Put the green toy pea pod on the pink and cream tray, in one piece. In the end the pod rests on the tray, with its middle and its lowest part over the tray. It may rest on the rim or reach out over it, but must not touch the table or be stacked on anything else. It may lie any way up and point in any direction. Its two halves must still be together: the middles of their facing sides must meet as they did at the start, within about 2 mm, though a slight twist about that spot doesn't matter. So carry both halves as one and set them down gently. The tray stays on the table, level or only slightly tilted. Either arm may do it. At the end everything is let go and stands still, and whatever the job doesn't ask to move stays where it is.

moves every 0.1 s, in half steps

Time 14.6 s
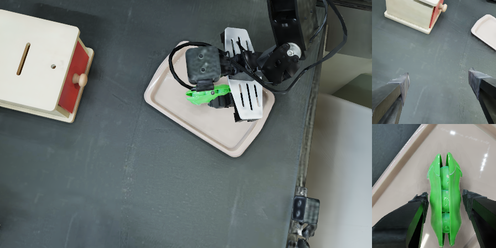C580 R506665297450586494486499599032 L447630227494545589596479517061

R500512500
R499512502
R499512502
R500512500
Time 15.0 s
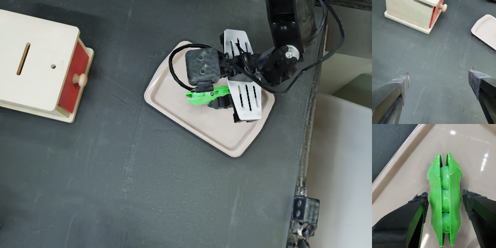C580 R506667297450586494486499599032 L447630227494545589596479517061

R500512500
R500512500
R500514500
R500512500
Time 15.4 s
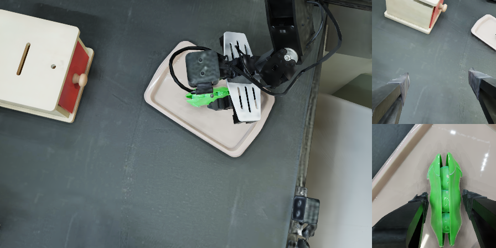C580 R506669297450586494486499599032 L447630227494545589596479517061

R500508500
R499504502
hold
hold
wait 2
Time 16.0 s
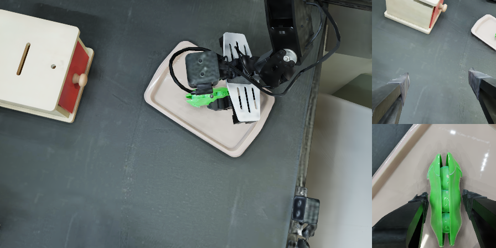C580 R506670297450586494486499599032 L447630227494545589596479517061

R500500500502500501514
R500500500502500501514
R500500500500500500510
hold
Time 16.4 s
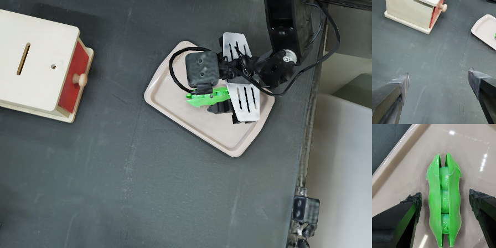C580 R506670297450586494486498599044 L447630227494545589596479517061

hold
hold
hold
R504488499500500500516
R507476498500500500516
